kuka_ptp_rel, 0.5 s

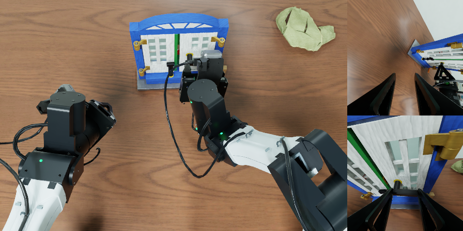R joints 38 110 50 39 28 19, 442 -21 134, 94 11 -32, 6 -99 -13, 47. L joints -9 62 38 -23 4 -54, 308 194 163, 67 -17 -73, 46 -67 58, 36. Camera 34 36 901, 34 0 -94, 0 -100 0

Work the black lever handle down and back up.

R: PTP_REL {A1 -1.24, A2 1.28, A3 -1.71, A4 4.09, A5 -4.30, A6 8.81}
R: GRIP(3.1)
L: GRIP(36.4)
